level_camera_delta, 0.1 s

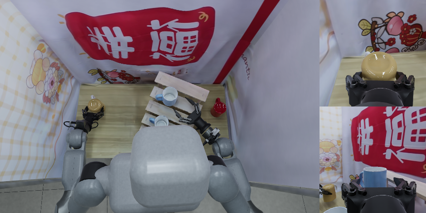R 106 1024 333, -68 1 73, 73 -1 68, 89. L -391 1233 385, 10 56 82, 99 0 -12, 84. Camera 1331, 0 96 30, 100 0 0

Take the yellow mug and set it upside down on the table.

R491500506500499501500 L497530501498500501484
